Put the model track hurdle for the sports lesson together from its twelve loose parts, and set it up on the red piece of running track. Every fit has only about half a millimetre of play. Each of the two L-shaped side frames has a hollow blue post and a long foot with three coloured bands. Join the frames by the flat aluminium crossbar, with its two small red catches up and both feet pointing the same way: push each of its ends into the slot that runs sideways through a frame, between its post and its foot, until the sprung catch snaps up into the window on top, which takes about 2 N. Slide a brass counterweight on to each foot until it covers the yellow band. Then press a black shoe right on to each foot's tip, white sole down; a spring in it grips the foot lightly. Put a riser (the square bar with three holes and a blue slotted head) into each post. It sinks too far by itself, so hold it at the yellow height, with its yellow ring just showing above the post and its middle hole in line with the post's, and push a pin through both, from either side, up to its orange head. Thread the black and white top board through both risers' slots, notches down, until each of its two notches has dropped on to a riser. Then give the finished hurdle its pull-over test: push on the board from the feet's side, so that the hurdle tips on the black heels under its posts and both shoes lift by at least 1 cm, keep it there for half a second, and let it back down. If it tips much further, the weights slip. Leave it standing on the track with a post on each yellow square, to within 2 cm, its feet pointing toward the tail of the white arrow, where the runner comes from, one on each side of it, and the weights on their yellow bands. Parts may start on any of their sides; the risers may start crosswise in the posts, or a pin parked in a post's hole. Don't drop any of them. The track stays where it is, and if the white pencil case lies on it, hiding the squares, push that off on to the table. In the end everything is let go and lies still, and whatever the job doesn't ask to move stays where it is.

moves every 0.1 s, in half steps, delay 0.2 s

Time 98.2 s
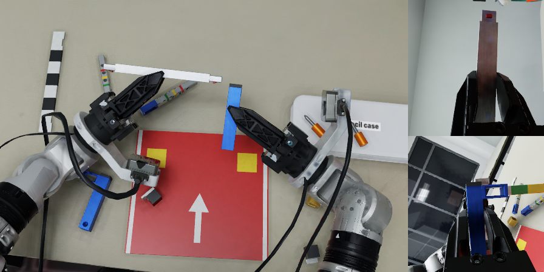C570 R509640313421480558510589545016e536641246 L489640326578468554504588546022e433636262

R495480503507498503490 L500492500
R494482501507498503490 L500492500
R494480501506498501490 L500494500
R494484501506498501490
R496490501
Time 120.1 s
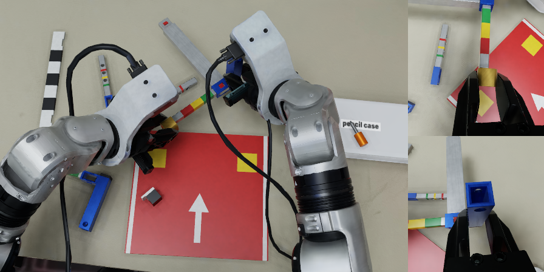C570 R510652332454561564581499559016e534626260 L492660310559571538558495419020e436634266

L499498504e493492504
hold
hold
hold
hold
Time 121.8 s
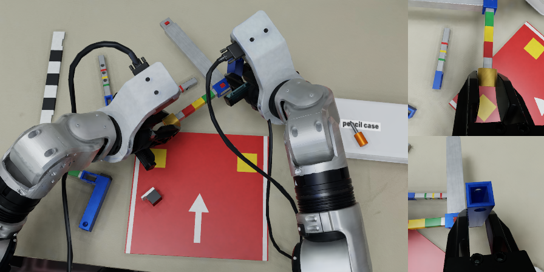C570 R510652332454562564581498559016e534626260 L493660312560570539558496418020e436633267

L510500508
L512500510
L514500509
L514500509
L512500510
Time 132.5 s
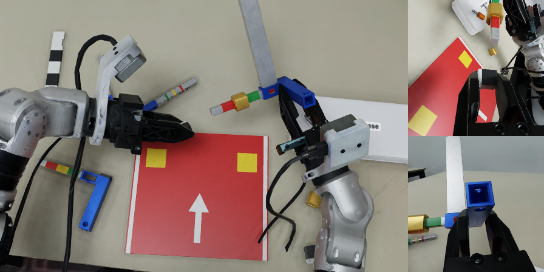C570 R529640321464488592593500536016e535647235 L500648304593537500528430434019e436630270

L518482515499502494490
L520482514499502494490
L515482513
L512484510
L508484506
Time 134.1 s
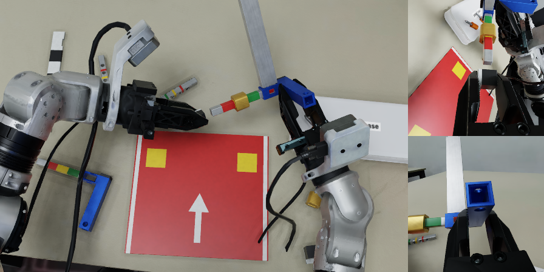C570 R529640321464488592593500536016e535647235 L504645307594533497524427436019e440627274

L505506505
L504508501
L507506503
L509504504
L507504503
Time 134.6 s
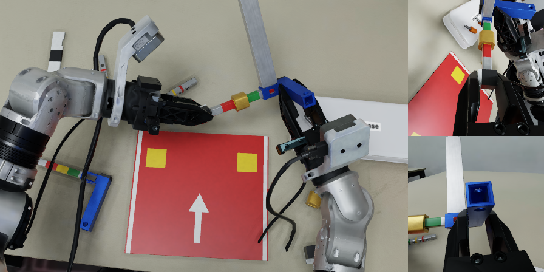C570 R529640321464488592593500536016e535647235 L506645309595532497523427436019e441626275

L502506502
hold
hold
hold
hold
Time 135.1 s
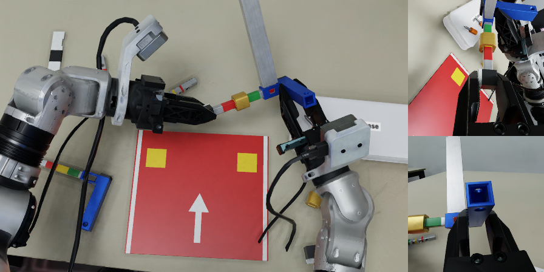C570 R529640321464488593593500536016e535647235 L507645309595532497523427436020e442626275

L504500501500502502490
L509498502
R496500499 L511498504
R496500499500498500490 L511498504500502498490
R494500499 L511498504
R494502499 L513498503
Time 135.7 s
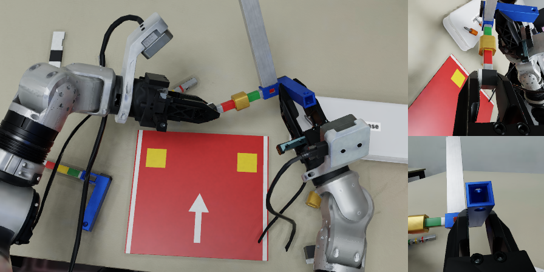C570 R529640321464487592593500536016e535647235 L508645310594533497523427436020e444625276

R496502499 L509498502
R493502497 L508498498
R496502499 L503500497
R502500500 L502500498500500500490
hold
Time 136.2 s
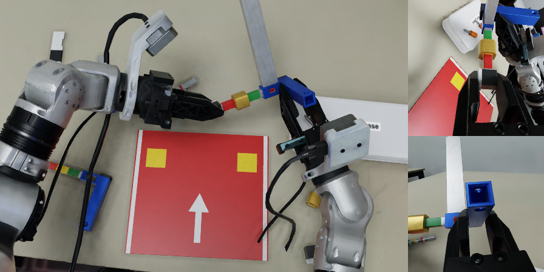C570 R529640321465487593593500535016e535647235 L509645310594533496523427436020e445625277

hold
hold
hold
hold
hold
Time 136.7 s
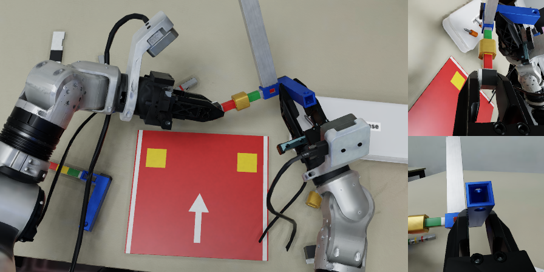C570 R529640321464488592593500536016e535647235 L509645310594533496523427436020e445625277

hold
L500500500500500500515
L500500500500500500515
L492488510500500500513
R507500503 L482478520
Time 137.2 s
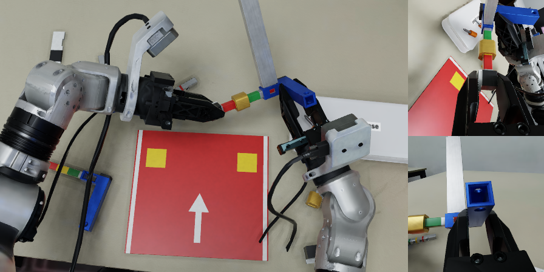C570 R528640321462488592593500538016e535647235 L509645310594533496523427436026e445625277

R504500501 L466476512503504505500
L452488496505508513500
L445500465512516518509
L446508442515522521509
L465508453512518516505
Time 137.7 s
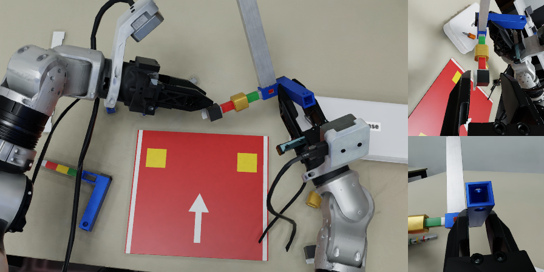C570 R528640321463488592593500537016e535647235 L504640311594535495523430432035e442621278

R494510491491490496490 L469506454511518514500
R488518484482476492490 L463510453514520517500
R483526477475466489490 L450516450519522522500
R480528476475464487490 L453514453519524522500
R478524476477464487490 L453518463519524522500
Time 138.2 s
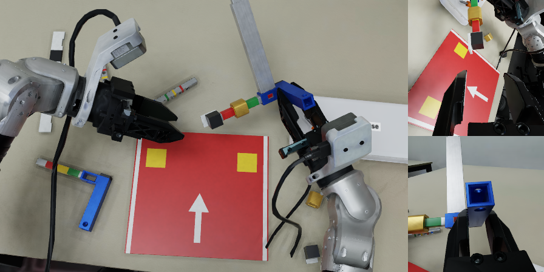C570 R528642320456494590590499544016e537646235 L494642301587547487520441422042e432621274

R480522476477464487490 L453518472521524522500
R482526475476464485490 L452520476521524522500
R484528475476464485490 L452520480522522524500
R486530472478466482490 L451518484522522524500
R488530472479466480490 L450518489522522524500
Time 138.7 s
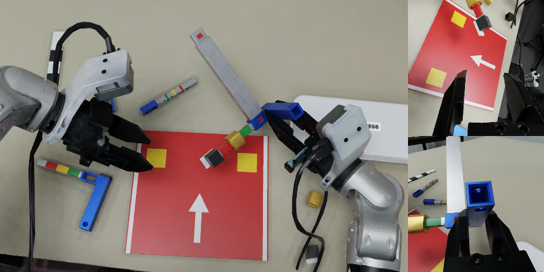C570 R523646315434514573574498567016e544642237 L484645292576562480512457411042e424616270

R490532474481466478490 L449520493522522524500
R490532476481466478490 L450520495522522524500
R492532473483468477490 L451520499520520524500
R492532473483468477490 L449518503522520524500
R494530473484468475490 L451518511522520524500
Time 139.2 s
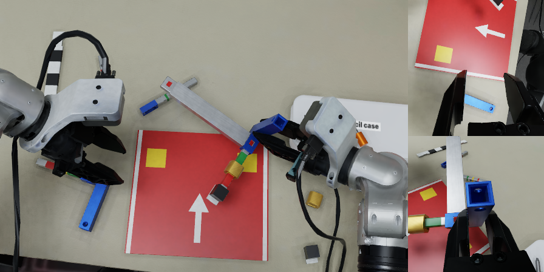C570 R518652309420533550553498585016e547637242 L475649289561576479500473404042e420611267

R494530475486468474490 L451518517522522524500
R496530474488470474490 L453518527520520524500
R497528478489474478490 L456516534519516520500
R500524482492478481490 L460514533517510519500
R501522487493486487490 L465512528512508516500
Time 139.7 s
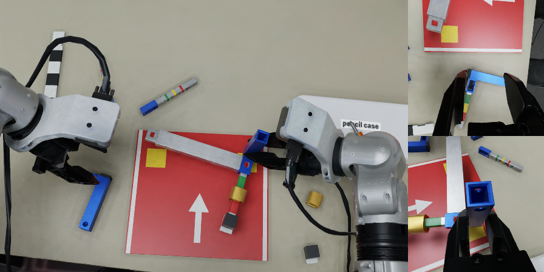C570 R514657304418551525529498596016e548633247 L466653291546587482485487402042e418608266

R505520493496492493490e504486507 L471508525509506514500e501482504
R503518497497496495490e506488507 L472508523508504510500e501482504
R506516499 L473510518507502511500
R502514500496498499490 L477512515504500509500
R504514501498498498490 L476506522508502510500
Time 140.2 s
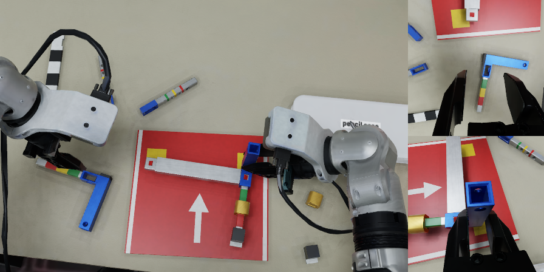C570 R513662301421559514517499599016e547631249 L462654296537592486476494403042e419606267

R504510501 L480506519506500509500
R508506500 L483504514503498505500
R509500502 L486502509
R509500502 L485502507
R509500502 L487502507501496504500
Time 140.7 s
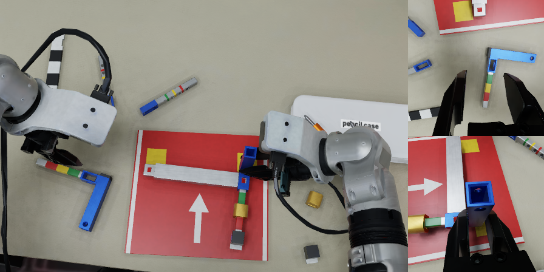C570 R513664300421560512514499599016e546630250 L460655298534593487474497404042e419606268

R509500502 L487502507501496504500
R507498503 L489502507
R505498503 L493500504
R503498503 L496500501
hold
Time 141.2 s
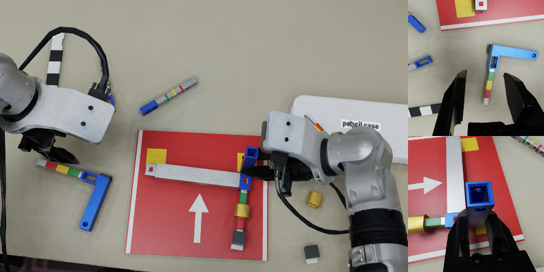C570 R513665300421560512515500599016e546630250 L459656299533594488475496403042e419606268

hold
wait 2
R500506502502500498490
R503510503
R505514503502502498490
R502510502
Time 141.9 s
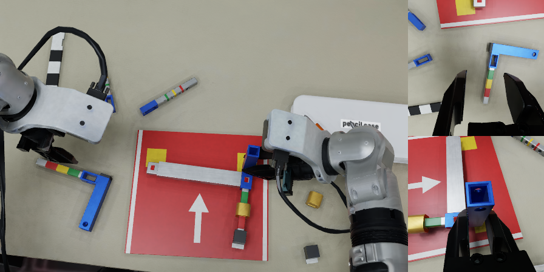C570 R514665301421560513516500599016e546630250 L458656299532594488475496403042e419606268

R500506500
R500506498
R500506498
R500506498
R498504498
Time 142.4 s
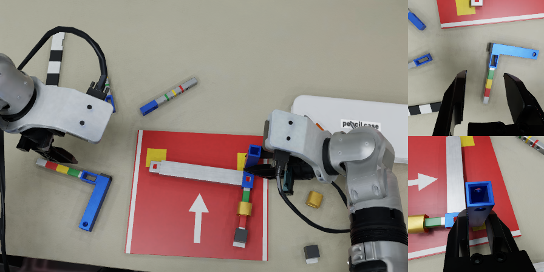C570 R515666301422561514517499599016e546630251 L458656299532594488475496403042e419606268

R498504498
hold
hold
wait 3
R500500500500500500515
R500500500500500500515
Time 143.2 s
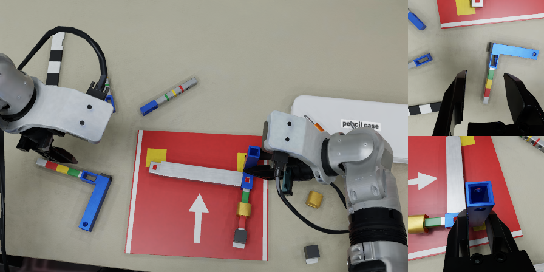C570 R514666301422561514517499599016e546630250 L458656299532594488475496403042e419606268

R516488497500500500512
R532476495
R539472493500512500500
R538474494500524500500
R525480492500536500517 L503504514509512502500e506490507
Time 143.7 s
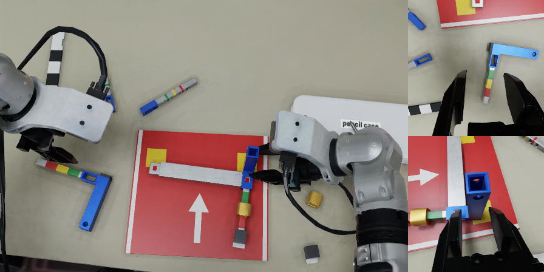C570 R518664300422561514517499599029e548630249 L458656299532594488475496403042e419606268

R516484497498540500517e537500447 L504508528517526504500e511494514
R510488498498542500510e532500450 L506514536522536505500
R508492498498544500500 L504518536522538507500
R505498495498544500500 L507512533524540507500
R512492497500544498500 L507510531524540507500
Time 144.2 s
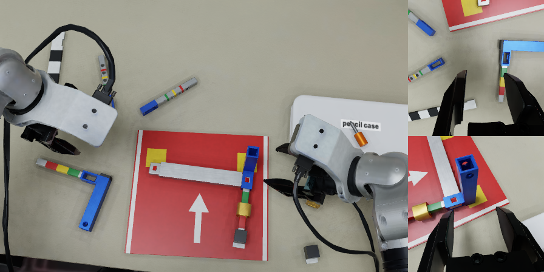C570 R523662299430563533543499591046e555630239 L459657303529595493461505408042e421605270

R516494497499544496500 L505512523522540507500
R519496494497544497500 L506512517522540507500
R521498491497546497500 L504510507522540507500
R523496491498546498500 L506510501522540507500
R522498487498546498500 L505510493523542509500
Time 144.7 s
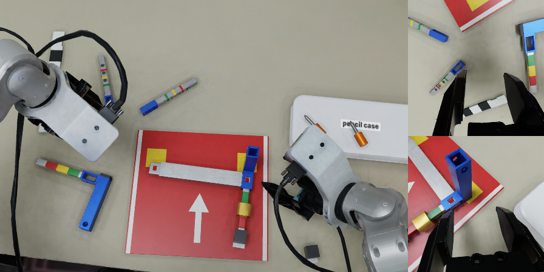C570 R525663298445564553569500572046e557633230 L459659310523597502437517424042e423607272

R528498486497544497500 L506512488521542510500
R531502481497544497500 L505512487521542512500
R532502478497544497500 L505512485519542510500
R533504474497546497500 L504512483519542512500
R533504474497546495500 L504512483519542512500
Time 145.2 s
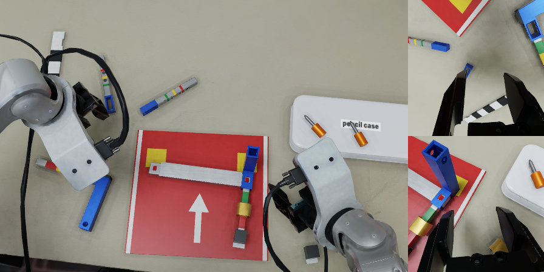C570 R529663295465565567589501546046e553639225 L459661310519597513417523449042e422606271

R533506474495544495500 L504512483519542512500
R531506475493544495500 L502514481518542515500
R529508475493544495500 L502514473518540515500
R525510476491544496500 L503514467518540515500
R525510476491544496500 L501512457518540516500
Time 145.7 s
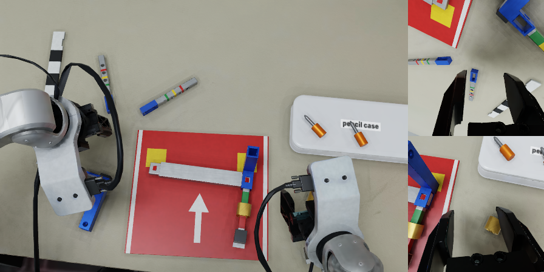C570 R535662291488566574599501514046e543646222 L459663308515596523404520479042e420606269

R523510476491544496500 L501512451518542516500
R510506479494536499500 L500512447516538517500
R504510481492530502500 L501510449513532513500
R503508487494524501500 L502508454511526512500
R500506492496514499500 L500508471506516507500
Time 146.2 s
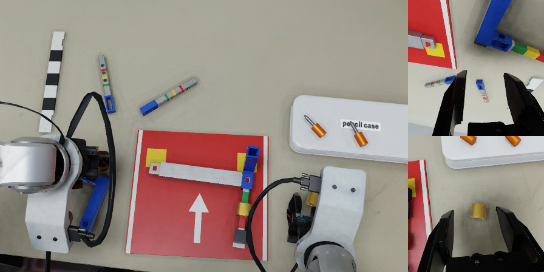C570 R540663287514569571598499481046e534650224 L458665300512594532401509510042e417604265

R498506492496510499500 L501508475503514505500
R500506492496510499500e501500494 L496508474503512505500
R496506493496510501500e504500491 L498508472504512507500
R494506493496508501500 L498508474503512505500
R490508492497506503500 L501510475501510506500
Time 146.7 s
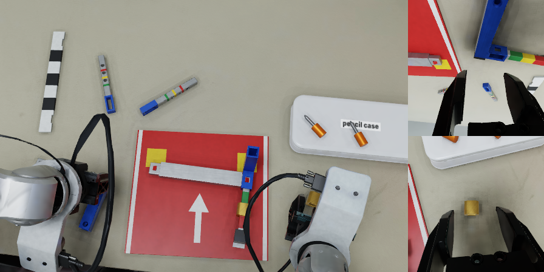C570 R542663286525570567594498467046e530651225 L458665295511592536403503522042e415604262

R494508491496508501500 L498510474501510506500
R496508493496508501500e510498488 L498510474501510506500
R496506493e521496485 L498508480499508504500
R493508495 L499508486
R487508497 L497508488
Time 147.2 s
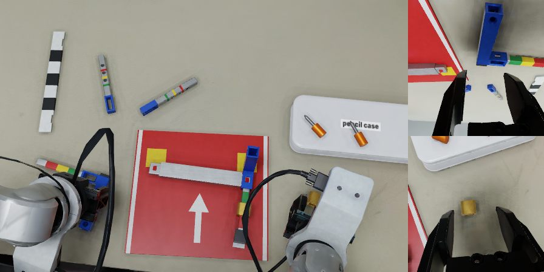C570 R543663285530570565591498460046e530651224 L458665292511591539404499529042e414604261

R491508496 L498508490
R492508494 L498508490
R495506495 L498508490
R498502498 L500506492
R498500500 L501504494
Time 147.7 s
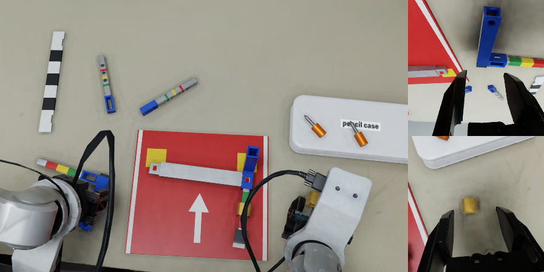C570 R542664285529571564592499460046e532651223 L458665291510592539405498530042e414604261

L501502496
hold
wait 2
R502514508 L500516500
R501524514 L500528502500498500500
R503532516 L499532506
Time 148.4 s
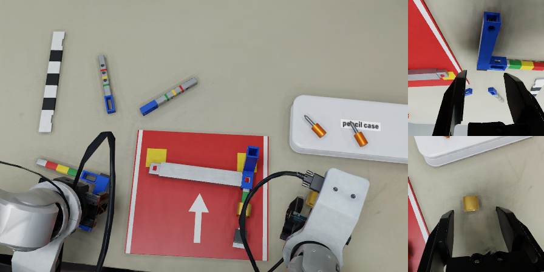C570 R541664285528571564592499461046e532651223 L458666290510592538405498531042e414604261

R503522512 L498520509
R504516509 L498516509
R504514509 L498516509
R506516509 L500518508
R506516509 L500516508
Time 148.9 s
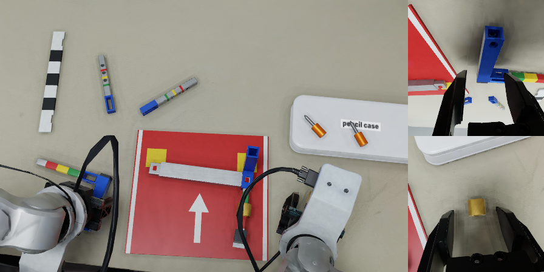C570 R541669288528571564592499461046e533651222 L458672290510592538405498530042e415608262

R506516509 L500516508
R506514507 L500516508
R505510505 L499510506
R505504503 L499506506
R504502501 L499502504
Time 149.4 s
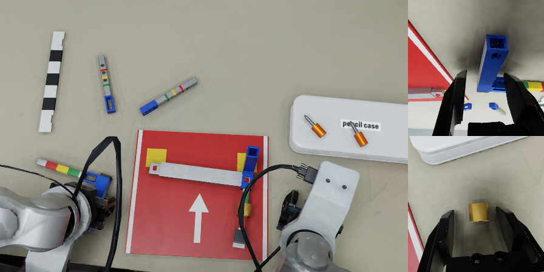C570 R542672290528572564592499461046e535650221 L459675291510592538405498530042e416611262

R504502499500502500460 L499502504502498500460
R504502499500502500460 L498500502502498500460
R506502499500502498468 L498500502502498500473
R504502499500502498482 L500500502502500500486
R504502499500500500482 L500500502500500500485
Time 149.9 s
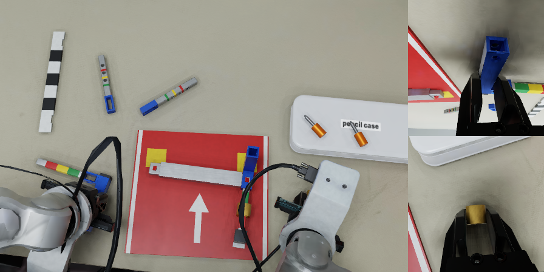C570 R542672290527571565592500461020e535650221 L459676292509592538404498529016e416611262

R502502498500500500482 L500500500500500500485
hold
hold
hold
hold
